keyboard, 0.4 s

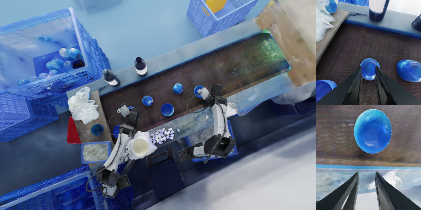R 358 911 173, 13 97 19, 82 -22 53, 37. L -224 911 96, -39 74 55, 80 -2 61, 30. Camera 1026, 0 99 15, 100 0 0

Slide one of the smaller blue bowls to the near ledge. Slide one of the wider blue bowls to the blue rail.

R> d3 f4 w2 l1 x5 L> d4 f5 w6 x1
